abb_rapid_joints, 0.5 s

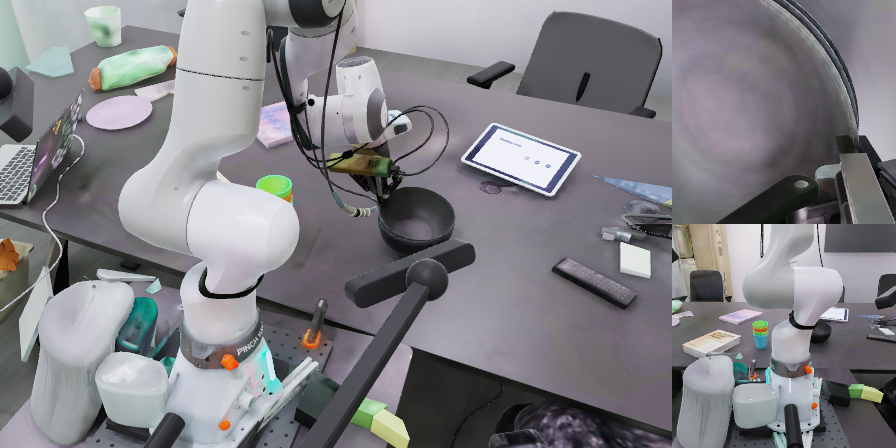R joints -2 21 -9 -132 -21 160 17, 543 -110 97, 11 -19 -98, 13 98 -18, 4. Camera -571 -378 899, 75 26 -61, 33 -95 0
MoveAbsJ [-1.5,21.3,-8.8,-132.1,-21.4,160.1,17.0], vmax, fine, tool0;
g_MoveTo 4.4;

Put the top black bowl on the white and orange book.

MoveAbsJ [-2.3,12.0,-6.7,-132.5,-18.4,150.7,13.6], vmax, fine, tool0;
g_MoveTo 0.0;
